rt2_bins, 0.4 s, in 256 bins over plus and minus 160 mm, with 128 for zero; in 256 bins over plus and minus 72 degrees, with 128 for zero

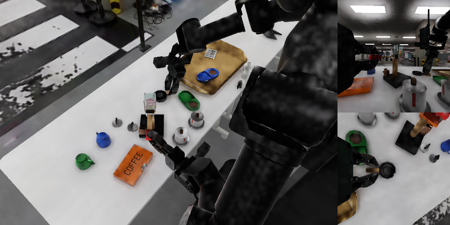R 526 -126 27, 11 24 -96, 90 -43 0, 28. L 371 186 129, 99 -13 1, 1 -1 -100, 17. Camera 5 535 918, 38 -48 -79, -78 -62 0

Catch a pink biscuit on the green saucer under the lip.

0 103 125 135 135 117 91 107 128 128 128 128 128 128 218
